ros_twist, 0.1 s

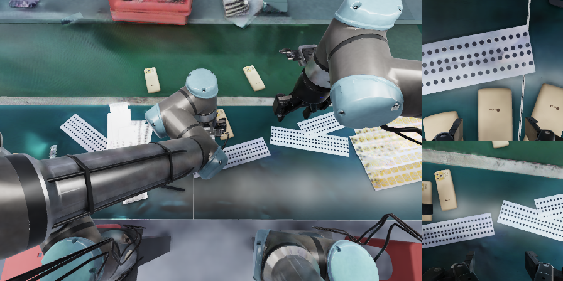R 368 -220 255, 0 0 -100, 13 -99 0, 67. L 402 25 44, 0 0 -100, -12 99 0, 81. Camera 75 1 766, 39 0 -92, 1 -100 0

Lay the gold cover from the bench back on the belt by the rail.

right_twist: {linear: {x: 0.000, y: 0.000, z: 0.000}, angular: {x: 0.00, y: 0.00, z: 0.00}}
right_gripper: {position: 0.068}
left_twist: {linear: {x: -0.002, y: -0.001, z: -0.050}, angular: {x: 0.00, y: 0.00, z: -0.03}}
left_gripper: {position: 0.070}
